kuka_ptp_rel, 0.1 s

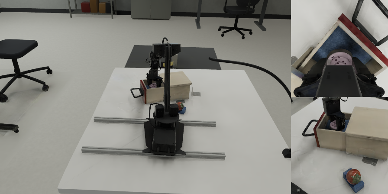R joints 14 13 19 -1 58 -137, 311 75 81, 1 0 -100, 47 88 0, 46. Camera -868 -6 725, 85 9 -52, 11 -99 0

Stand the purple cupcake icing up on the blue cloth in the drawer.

PTP_REL {A1 0.13, A2 -0.18, A3 0.34, A4 0.00, A5 -0.55, A6 -0.24}
GRIP(39.2)
